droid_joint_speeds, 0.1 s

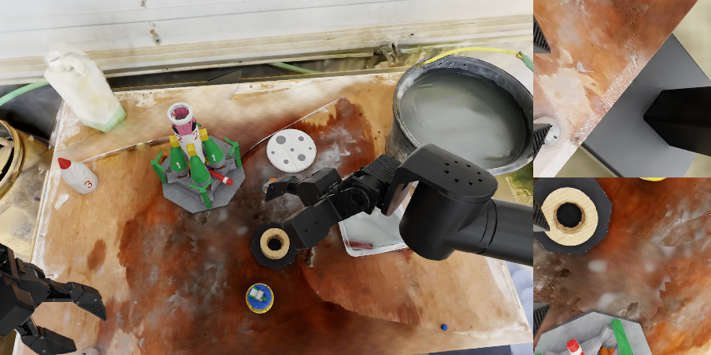R joints -63 -60 78 -130 -2 30 54, 396 -51 99, 16 46 -87, 79 47 39, 63. L joints -78 93 -99 -113 12 -31 -78, 206 312 86, -32 -38 -87, -70 72 -5, 62. Camera 155 -5 761, 44 -3 -90, -7 -100 0

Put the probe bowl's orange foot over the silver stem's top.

[-0.19, 0.26, 0.20, 0.03, 0.43, 0.26, 0.30, 0.43, 0.09, 0.08, -0.10, 0.17, -0.23, -0.39, -0.11, 0.42]
